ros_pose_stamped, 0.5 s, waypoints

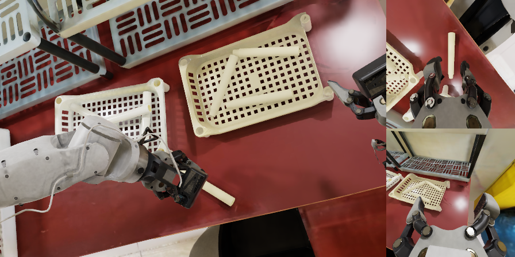R 357 -355 201, 93 24 -28, 26 -97 2, 120. L 252 19 67, -32 -35 -88, -74 67 0, 41. Camera 169 -267 857, 23 30 -93, -22 -91 -35
right_pose: {position: {x: 0.3572, y: -0.3551, z: 0.2015}, orientation: {x: -0.791, y: -0.110, z: -0.598, w: 0.070}}
right_gripper: {position: 0.1202}
left_pose: {position: {x: 0.2516, y: 0.0193, z: 0.0668}, orientation: {x: 0.393, y: -0.886, z: 0.100, w: 0.223}}
left_gripper: {position: 0.0415}

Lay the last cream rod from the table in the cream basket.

left_pose: {position: {x: 0.2529, y: 0.0209, z: 0.0205}, orientation: {x: 0.381, y: -0.892, z: 0.096, w: 0.222}}
left_gripper: {position: 0.0421}
